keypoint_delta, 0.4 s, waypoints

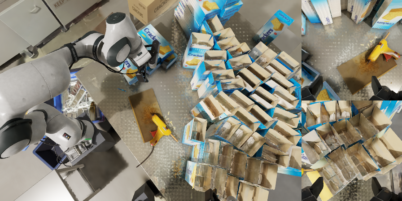R 273 769 -186, 37 88 31, 64 0 -77, 89. L -13 849 363, 30 94 -18, -17 -13 -98, 89. Camera 1173, 0 97 26, 100 0 0

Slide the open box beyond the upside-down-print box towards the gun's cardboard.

L588568508478457447555480412
